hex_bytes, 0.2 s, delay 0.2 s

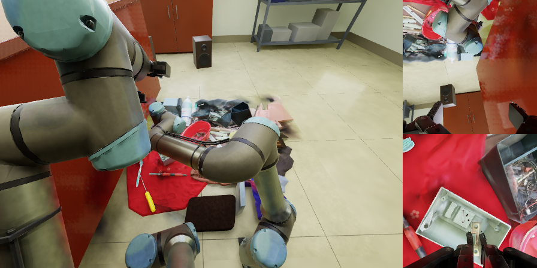R -208 766 610, 5 100 5, 48 -7 87, 10. L -164 200 424, -13 56 82, -99 -15 -6, 88. Camera 889, -2 73 68, 100 2 0

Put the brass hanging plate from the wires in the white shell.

80D7E59A6800800800FFB800800800800800800000
